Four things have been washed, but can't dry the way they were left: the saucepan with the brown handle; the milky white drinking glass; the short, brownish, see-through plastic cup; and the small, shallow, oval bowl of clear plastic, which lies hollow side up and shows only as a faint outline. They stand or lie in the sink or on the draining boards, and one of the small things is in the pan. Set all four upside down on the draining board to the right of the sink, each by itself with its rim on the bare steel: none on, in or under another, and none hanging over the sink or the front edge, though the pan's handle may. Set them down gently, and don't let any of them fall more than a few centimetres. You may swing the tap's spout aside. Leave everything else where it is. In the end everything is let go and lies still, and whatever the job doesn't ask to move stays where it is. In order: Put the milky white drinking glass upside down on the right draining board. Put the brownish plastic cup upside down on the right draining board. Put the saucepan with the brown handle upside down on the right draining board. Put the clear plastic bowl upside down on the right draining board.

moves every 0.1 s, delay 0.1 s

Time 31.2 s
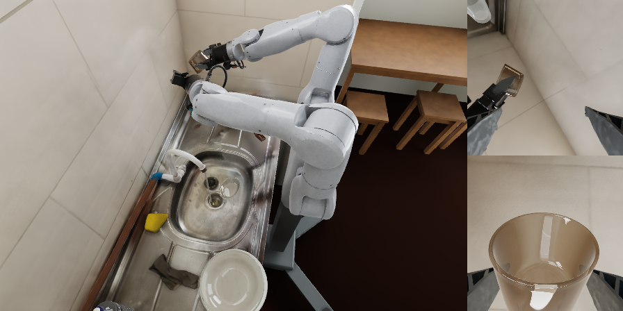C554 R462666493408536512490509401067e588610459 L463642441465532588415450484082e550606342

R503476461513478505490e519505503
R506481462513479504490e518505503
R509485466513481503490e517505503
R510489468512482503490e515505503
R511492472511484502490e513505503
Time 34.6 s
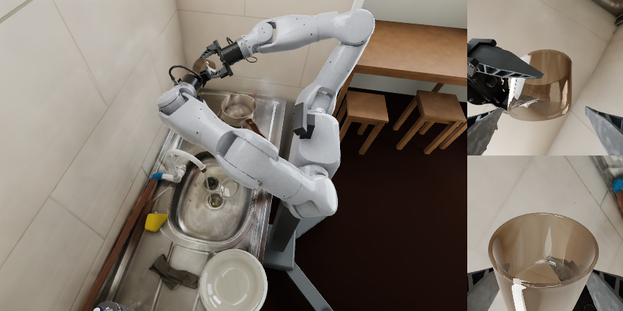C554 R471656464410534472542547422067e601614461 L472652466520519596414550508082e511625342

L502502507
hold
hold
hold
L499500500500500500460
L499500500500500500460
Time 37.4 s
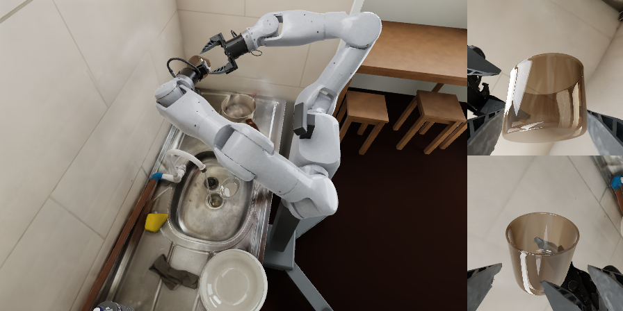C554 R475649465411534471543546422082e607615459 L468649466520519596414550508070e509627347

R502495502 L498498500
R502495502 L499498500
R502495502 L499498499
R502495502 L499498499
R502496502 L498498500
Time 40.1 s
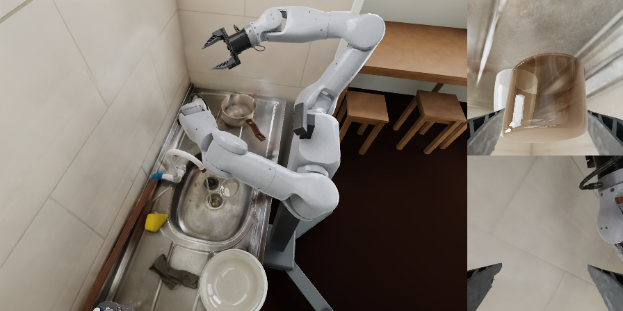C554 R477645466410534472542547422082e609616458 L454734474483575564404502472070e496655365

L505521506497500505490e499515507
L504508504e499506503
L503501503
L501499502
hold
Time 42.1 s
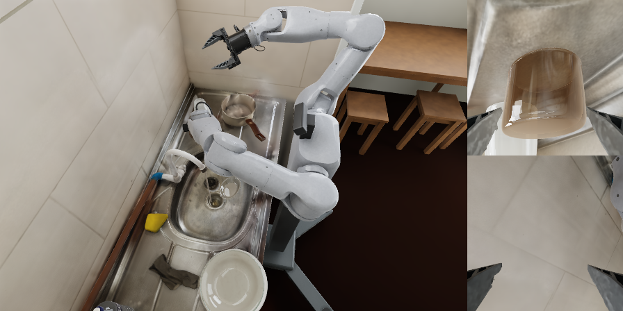C554 R477645466410534472542547422082e609616458 L456745476480575563404497472082e496661370

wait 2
L501495496
L502490493
L501487492
L502486493
L502486493
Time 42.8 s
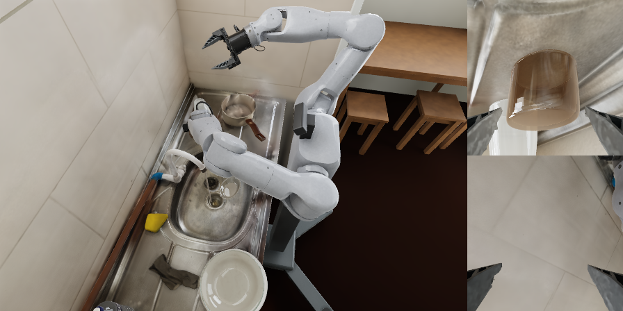C554 R477645466410534472542547422082e609616458 L456741473479575562404497472082e496657367

L502486493e504483495
L503486493e505483495
L501491494
L500496497
hold
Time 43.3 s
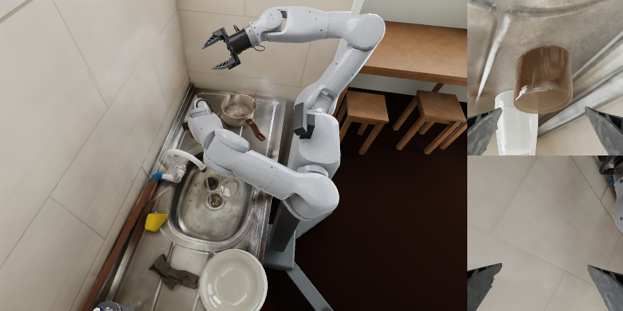C554 R477645466410534472542547422082e609616458 L457736470479575563404497472082e497651365

hold
hold
L500500500500500500468
L501500500500500500468
L501500500500500500482
hold
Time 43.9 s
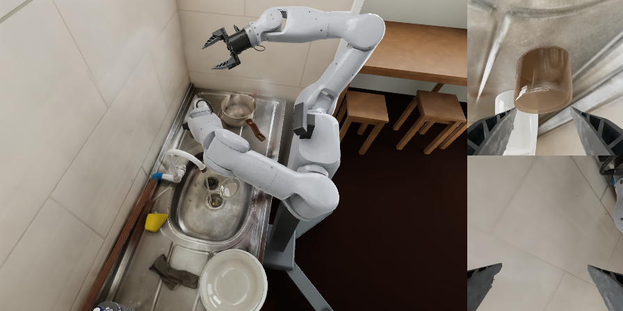C554 R477645466410534472542547422082e609616458 L457736470479575563404497472051e497651365

hold
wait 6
L509499507499501499500e500502503
L533496522497501498500e502506510
L561491537495503498500e504510519
L581485543495507497500e505512523
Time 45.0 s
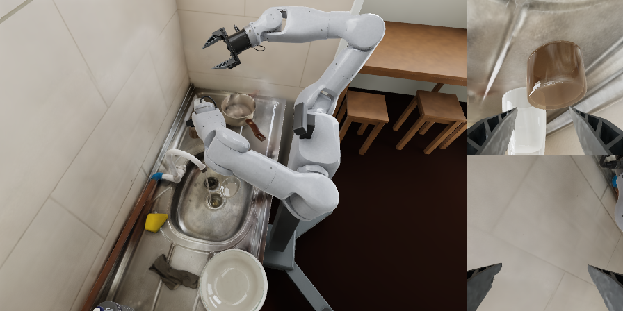C554 R477645466410534472542547422082e609616458 L468734477480579558404496473051e497653367

L577480536496508497500e505512521
L553484522498505498500e504508514
L524493510e502504506
L506500502
L501502500
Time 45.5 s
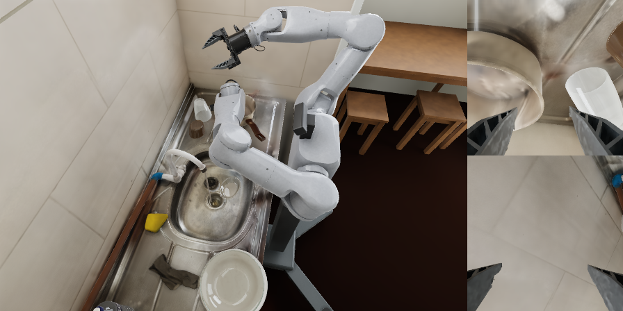C554 R477645466410534472542547422082e609616458 L490728486486581557402497480051e499657375

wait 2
L499506505e501505506
L495519515e505515517
L493534525e510525528
L494541529e515531534
L497536527e516530531
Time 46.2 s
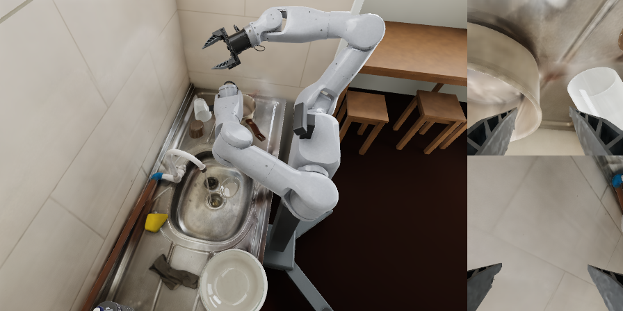C554 R477645466410534472542547422082e609616458 L487738495486581557402497480051e502663381

L500524518e512521520
L501511507e506509509
L500503501
hold
hold
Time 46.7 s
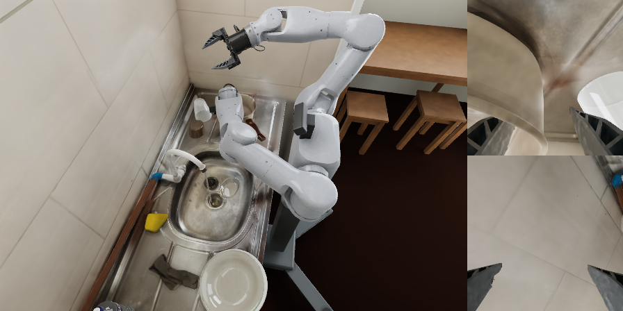C554 R477645466410534472542547422082e609616458 L487744500486581556402497480051e506670388

hold
L500501500500500500460
L500501500500500500460
L500500500500500500464
L500500500500500500483
L500500500500500500495
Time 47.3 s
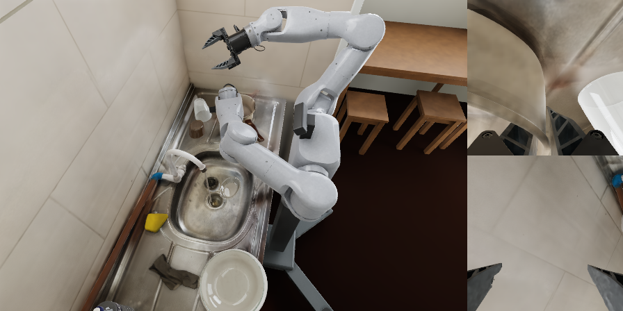C554 R477645466410534472542547422082e609616458 L487744500486581557402497480007e506670388

L500500500500500500495
L500500500500500500495
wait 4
L499485500e500492498
L499455500e500477495
L499444501e501472494
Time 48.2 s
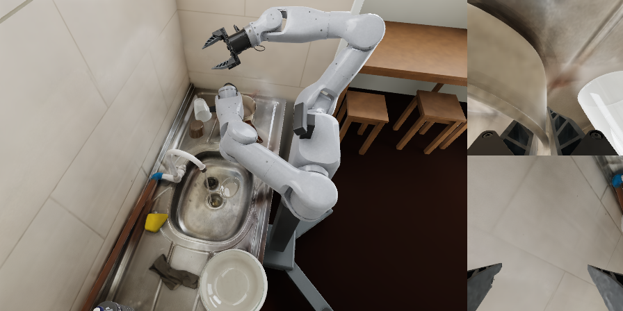C554 R477645466410534472542547422082e609616458 L487738499487583555402497480006e506668388

L498463504e501483496
L500489502
L500498501
L500497501
L501497501
L501498501
hold
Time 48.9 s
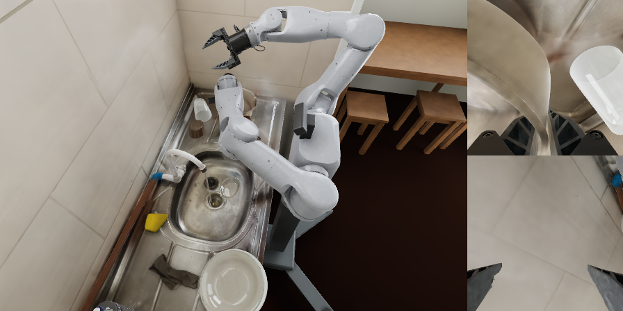C554 R477645466410534472542547422082e609616458 L487729500486582556402497480006e506662386

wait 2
L500499500e500499499
L498498499501498498495e498499497
L496496497503496495495e495498493
L493493495505494492495e492497489
L491492492506492490495e490496485
L488490490506490489495e489496482
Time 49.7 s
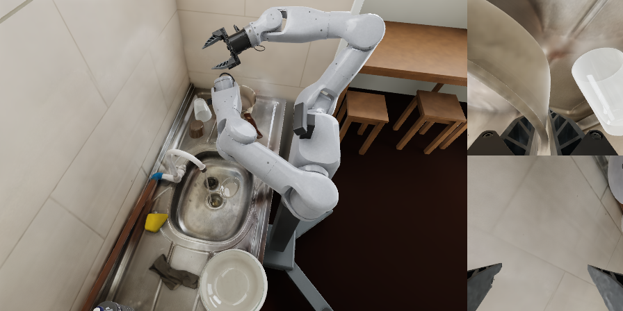C554 R477645466410534472542547422082e609616458 L485726498491579561405511472006e503661382

L486488487507488487495e488496479
L484485486508486485495e487495476
L482484482508484484495e487494473
L481483480508483482495e487494470
L480483476508482481495e488495468
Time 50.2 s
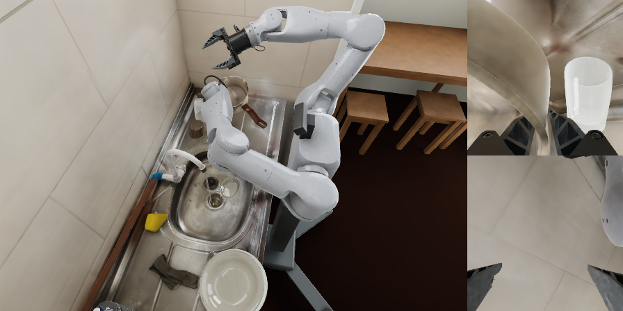C554 R477645466410534472542547422082e609616458 L478719491495572570423542452006e497658369

L478483473508480480495e489495466
L479484470507479479495e490495464
L480485468506479478495e492496464
L482486465505479477495e494496463
L484488463505479477495e496497462
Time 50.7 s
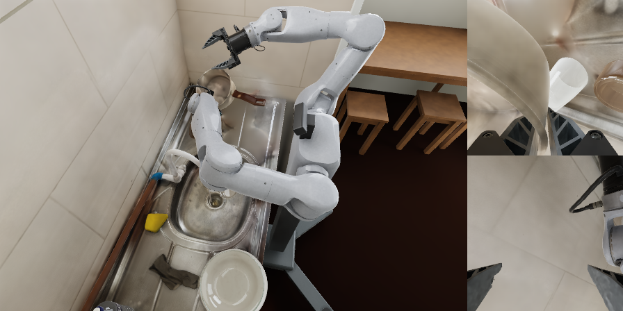C554 R477645466410534472542547422082e609616458 L468712475494565576470571437006e492656352

L489490463504480477495e498497462
L494493462502481477495e500498464
L498494463502483477495e501499465
L501494465502484477495e503500466
L504495467501486478495e504500469
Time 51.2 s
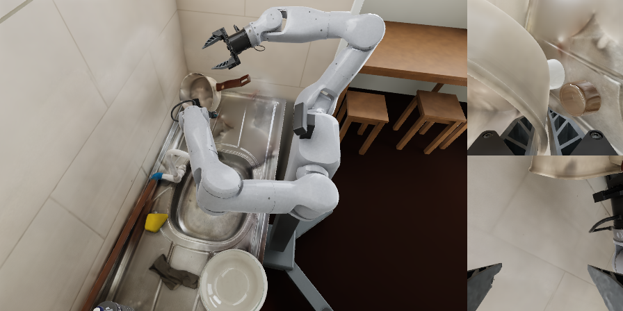C554 R477645466410534472542547422082e609616458 L465709456496564576526574439006e492656334

L508495470501488480495e505500471
L510495474501490482495e506501474
L512495477501492483495e505501477
L511495481500493486495e505501481
L509495485500495489495e504501485
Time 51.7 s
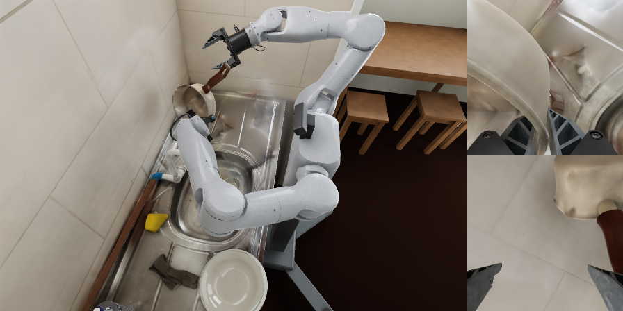C554 R477645466410534472542547422082e609616458 L470707442503565576560560447006e494656322

L509495490501497492495e503501489
L505497495501498495495e502500494
L503498499e501500498
hold
hold
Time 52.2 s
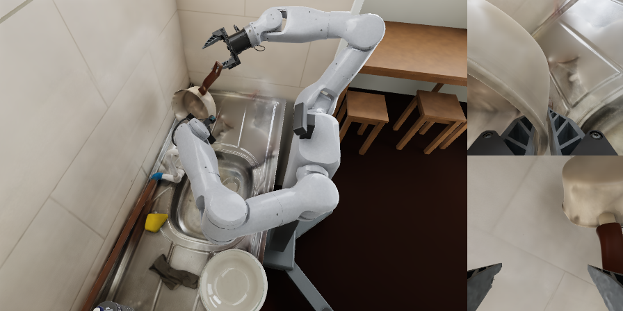C554 R477645466410534472542547422082e609616459 L472706440506564577567555450006e495656318

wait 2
R501504495501499498500e500501503
R502513484503494493500e499504513
R504522471506489488500e497509527
R506524466508487486500e495515538
R509519467509487488500e493519542
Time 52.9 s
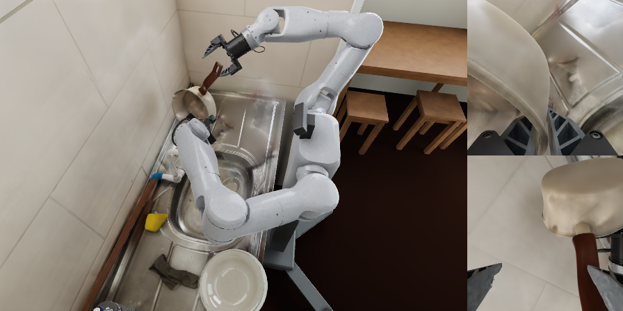C554 R480654458421552466558545433082e608619466 L472706440506564577567555449006e495656318

R510509475510489491500e492522542
R510500484509492494500e492523538
R507494491506495498500e493521530
R503494495502498500500e496514519
R501497497e498507509
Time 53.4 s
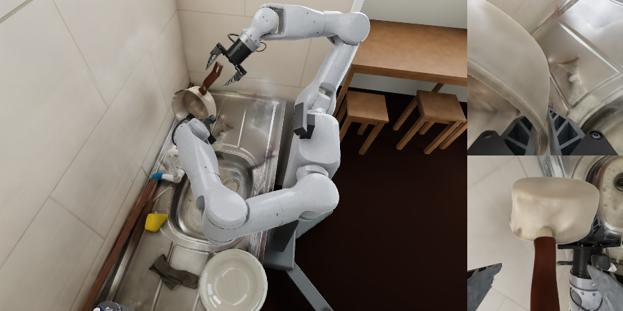C554 R484655451431564467570548446082e605627482 L472706440506564577567555449006e495656318

hold
hold
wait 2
R491502491e492494498
R475506475e475482493
R472511471e470480491
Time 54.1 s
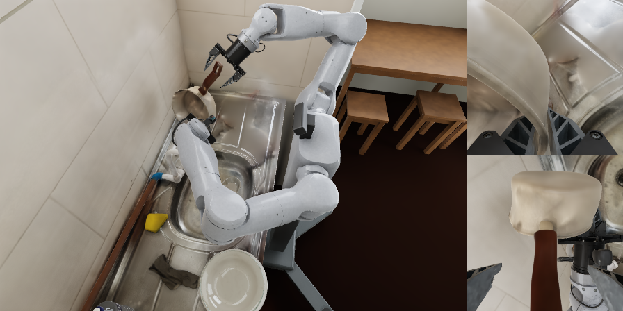C554 R479655446430563466569548446082e602627483 L472706440506564577567555449006e495656318

R485511484e482489494
R496505496
hold
hold
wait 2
R499500500500500500460
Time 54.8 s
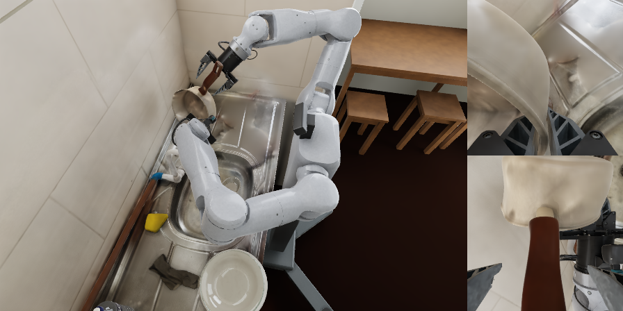C554 R475658442431564467570547447082e596623481 L472706440506564577567555449006e495656318

R500500500500500500460
R500500500500500500460
R500500500500500500460
R500500500500500500464
R500500499500500500470
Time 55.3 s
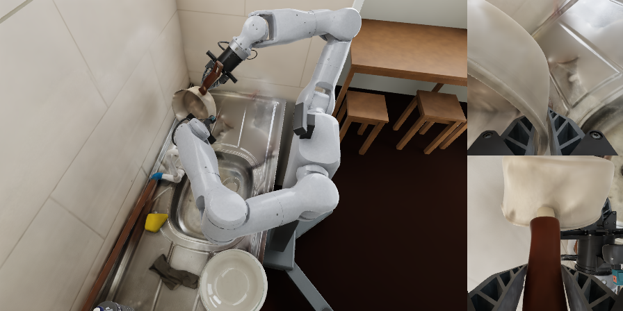C554 R475658442431564467570548446031e596623481 L472706440506564577567555449006e495656318

R500500500500500500470
R500500500500500500470
L500500500500500500540
L500500500500500500540
L499501499499500500534
L499502499499500500514
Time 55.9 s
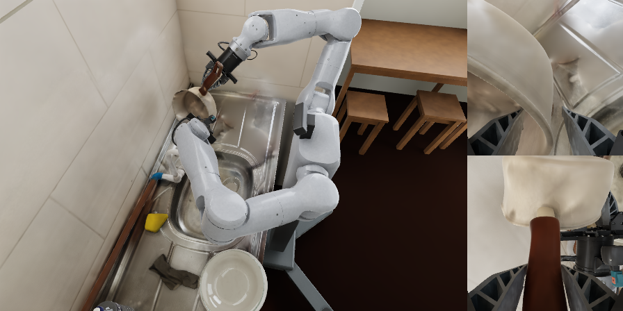C554 R475658442431564467570547447031e596623481 L472706440506563577567555450046e495656318

L500502499
L501502500
L501502500
hold
R500497502 L500496497500500500477
R500496504 L500491496500500500477
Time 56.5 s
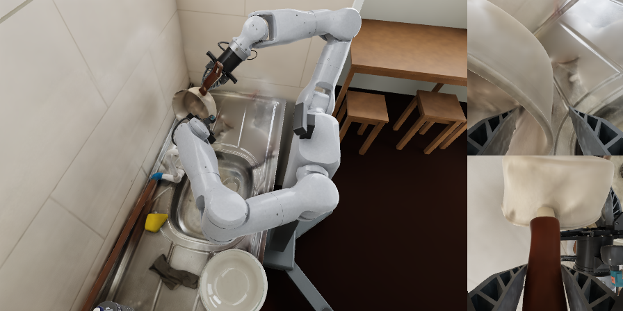C554 R475658442431564467570547446031e596623481 L472706440506564577566555449039e496655318

R500496505 L499488495500500500488e507483498
R500496504 L499487496e508480499
R500496504 L497490496
R501496504 L498491497
R501497503 L499493497
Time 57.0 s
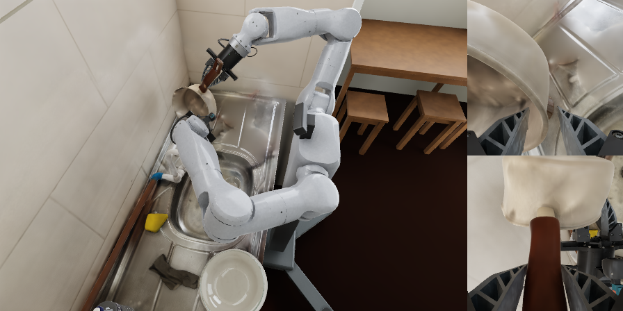C554 R476656444431565467570547446031e596623481 L472701438507564576566554449027e498650317

R500498502 L498493498
R500498502 L498492498e505489500
R500498502 L498492498e506488500
R500498502 L497494498
R500498502 L499495498
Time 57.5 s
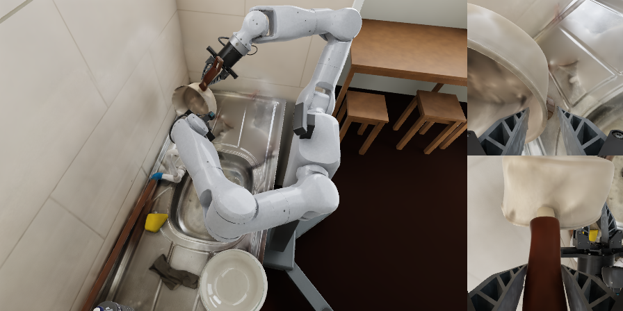C554 R476655445431564467570547446031e597623481 L472698437506564577566554449027e500647317

R500498502 L499495498
R500498502 L499495498
R501498502 L499495499
R501498502 L499495499
R500498501 L499494499e504494499
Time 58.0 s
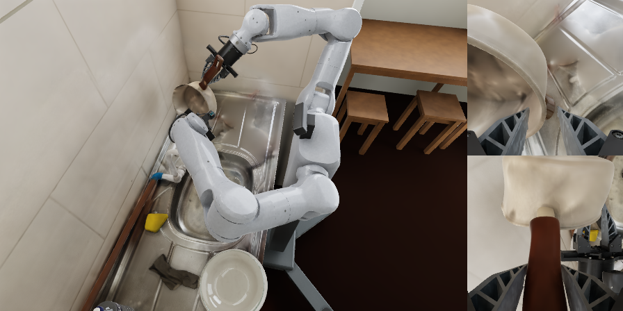C554 R476655446431564467570547446031e597623481 L472697436507564576566554449027e500646316

R500499501 L499494499e504493499
R500499501 L498495498
R500499502 L498496499
R500498502 L499496499
R500499502 L499495498
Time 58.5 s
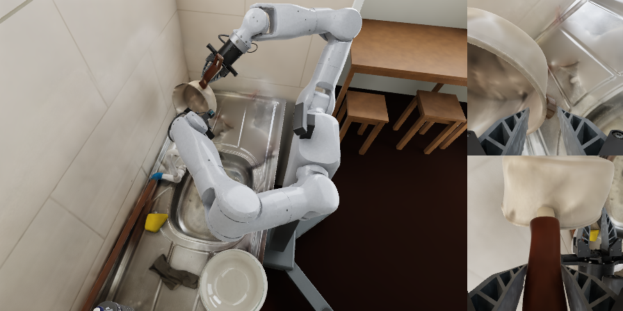C554 R476654447431564467570547446031e597623481 L472694435506564576566554449027e501644316

R500499501 L499495498
L499496499
L499497500
L499498500
L499498500
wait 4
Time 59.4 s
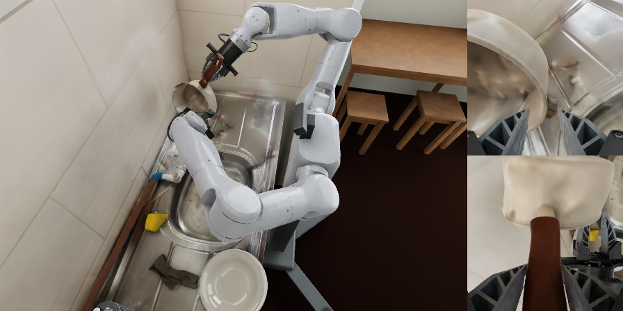C554 R476654447431564467570547446031e595621479 L472693435506564577566555449027e502644316

R505519499506500494490e497495495
R522568501520500478490e487482481
R549617509536500460490e472469464
R578632525546501450490e458464451
R593609539549500450490e451469446
R587571543543499458490e453479451
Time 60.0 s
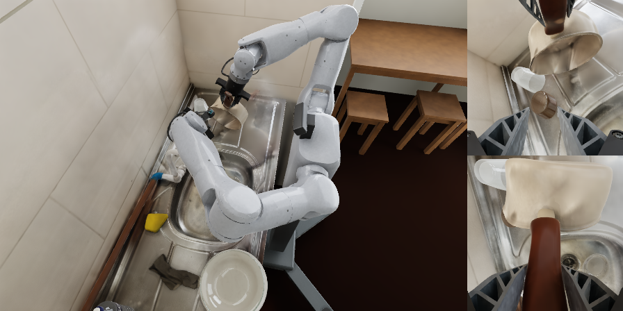C554 R504702457487597521593519468031e585612467 L472693435506564577566555449027e502644316

R559535531528499473490e467489466
R526513513512499489490e485496484
R507503504504500497490
R502501502
R502501501
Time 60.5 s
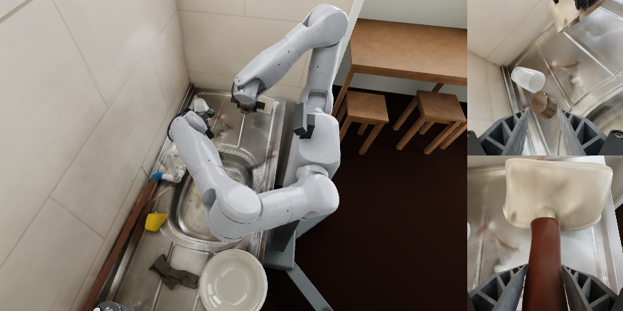C554 R518710465508590544596505472031e574608456 L472693435506564577566555449027e502644316

R502500501
R502500501
R502500501
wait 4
R500506500
R500512500
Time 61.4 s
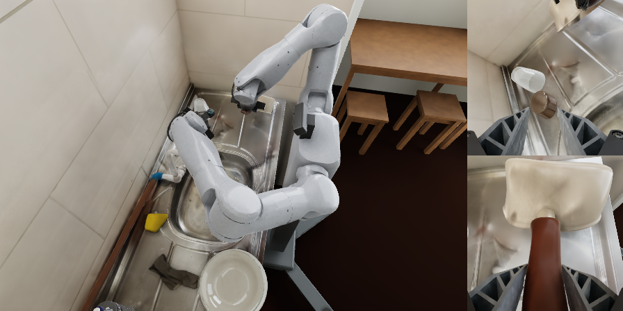C554 R518711465509589545596505471031e573608455 L472693435506564577566555449027e502644316

R501513499
R501509499e496497485
R500507499e498496480
R499507500
R498510494
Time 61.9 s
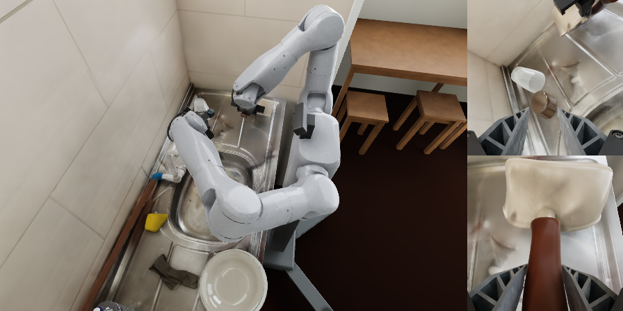C554 R518716465509589545596505471031e569607451 L472693435506564577566555449027e502644316

R498512491
R497513490e488499482
R497513490e488499477
R498511493
R498510493
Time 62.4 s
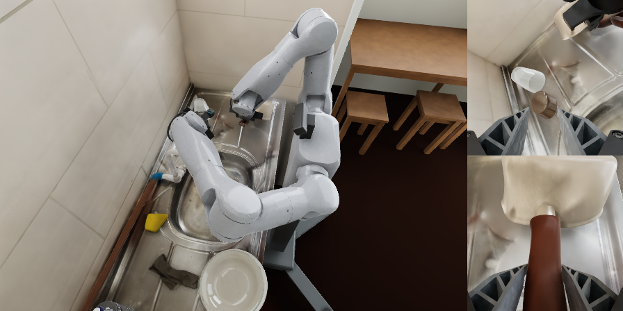C554 R517722460509589545596505471031e563608445 L472693435506564577566555449027e502644316

R498511493
R497513493e488502483
R497514492e488502479
R498513494
R498514493
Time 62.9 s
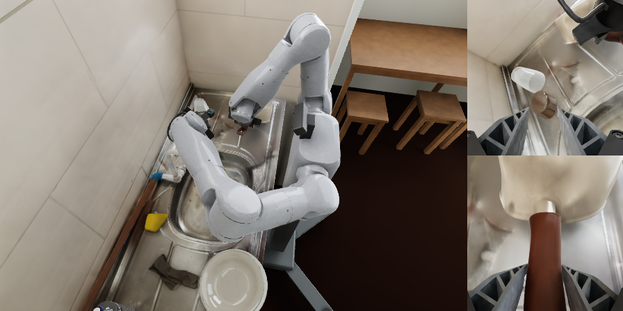C554 R515728457509589545596505471031e557609439 L472693435506564577566555449027e502644316

R498514493
R498512493e489504486
R499513494e490504484
R498514496
R499515496
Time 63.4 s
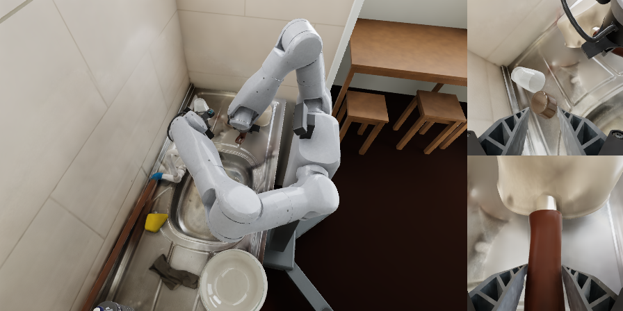C554 R514734454509589545596505472031e550611435 L472693435506564577566555449027e502644316

R499515495
R499515494
R499515494e487507492
R500513495e489506493
R500513496
